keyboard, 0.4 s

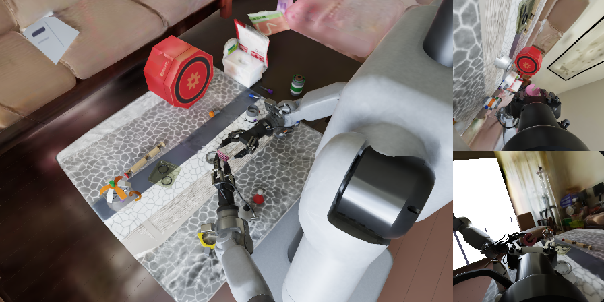R 0 813 568, -78 0 -63, -60 29 74, 78. L -16 817 550, -12 -11 99, -52 -84 -16, 49. Camera 992, 0 82 58, 100 0 0

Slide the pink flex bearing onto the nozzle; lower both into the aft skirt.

R> a4 s4 x41 L> x42
